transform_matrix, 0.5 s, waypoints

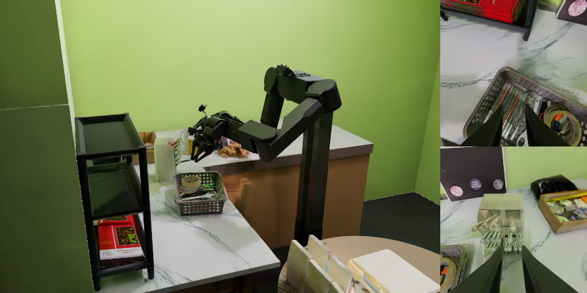R 457 -223 241, 88 -26 -39, -28 -96 0, 23. L 553 112 232, 63 16 -76, 26 -97 1, 26. Camera 1010 1610 856, -33 -88 -34, -94 35 0
right matrix: 0.377 -0.282 0.882 0.457 -0.114 -0.960 -0.258 -0.223 0.919 -0.003 -0.394 0.241; gripper: 0.023
left matrix: 0.732 0.257 0.631 0.553 0.199 -0.966 0.163 0.112 0.651 0.006 -0.759 0.232; gripper: 0.026

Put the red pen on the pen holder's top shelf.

right matrix: 0.383 -0.275 0.882 0.452 -0.107 -0.962 -0.253 -0.221 0.918 0.002 -0.397 0.239; gripper: 0.024
left matrix: 0.732 0.258 0.631 0.553 0.200 -0.966 0.163 0.112 0.652 0.007 -0.758 0.232
